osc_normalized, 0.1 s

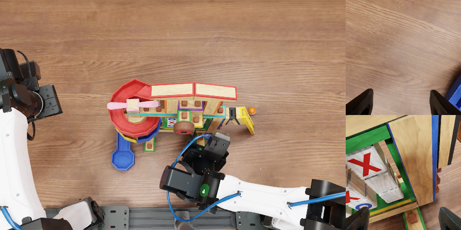R 214 -63 115, 85 -14 -51, -28 -93 -22, 65. L 273 345 221, 29 8 -95, 31 -95 1, 52. Camera 26 42 910, 31 -2 -95, -1 -100 2

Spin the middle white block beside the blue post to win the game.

[0.001, -0.002, -0.002, 0.000, 0.000, 0.000, -0.40, 0.000, 0.000, 0.000, 0.000, 0.000, 0.000, -0.14]
